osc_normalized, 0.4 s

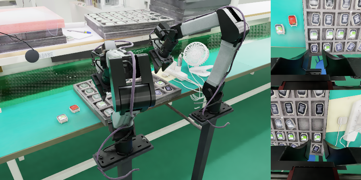R 322 -163 108, 53 8 -84, 9 -100 -4, 46. L 222 184 108, 61 0 -79, 7 -100 5, 47. Camera -495 484 584, 74 -45 -50, -52 -85 0

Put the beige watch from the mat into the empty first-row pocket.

done
